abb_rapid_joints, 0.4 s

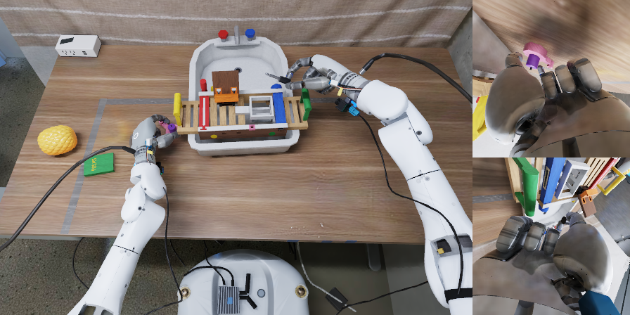R joints -20 -35 -27 -77 3 -10 29, 716 -128 201, 4 77 -64, -97 19 16, 14, tips -45 -150 231, -44 -170 231, -20 -142 134, 1 -143 131, 21 -149 123. L joints 46 18 20 -86 27 31 9, 686 214 29, 47 -42 -77, 66 75 -1, 43, tips -69 140 220, -68 193 221, -32 149 122, -11 150 120, 9 156 112. Camera 158 9 845, 46 1 -89, -1 -100 -1
T_ROB_R: MoveAbsJ [-20.1,-35.4,-27.1,-76.8,2.5,-10.2,29.1], vmax, fine, tool0;
T_ROB_R: g_MoveTo 14.1;
T_ROB_R: Set_thumb [-45.1,-150.1,230.7];
T_ROB_R: Set_index [-43.9,-170.3,230.6];
T_ROB_R: Set_middle [-19.9,-142.2,134.3];
T_ROB_R: Set_ring [1.1,-143.1,130.9];
T_ROB_R: Set_little [20.8,-148.5,123.4];
T_ROB_L: MoveAbsJ [45.9,18.2,19.9,-85.8,26.5,31.2,9.4], vmax, fine, tool0;
T_ROB_L: g_MoveTo 42.9;
T_ROB_L: Set_thumb [-68.8,139.5,220.2];
T_ROB_L: Set_index [-68.1,192.9,220.7];
T_ROB_L: Set_middle [-31.7,149.1,122.3];
T_ROB_L: Set_ring [-10.6,150.5,119.6];
T_ROB_L: Set_little [9.0,156.4,112.4];

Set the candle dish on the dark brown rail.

T_ROB_R: g_MoveTo 0.0;
T_ROB_R: Set_thumb [-45.2,-149.9,230.8];
T_ROB_R: Set_index [-43.9,-170.4,230.6];
T_ROB_R: Set_middle [-19.9,-142.2,134.2];
T_ROB_L: MoveAbsJ [45.7,18.1,20.0,-85.7,26.7,31.2,9.4], vmax, fine, tool0;
T_ROB_L: g_MoveTo 41.8;
T_ROB_L: Set_thumb [-68.8,139.7,220.1];
T_ROB_L: Set_index [-68.0,192.6,220.7];
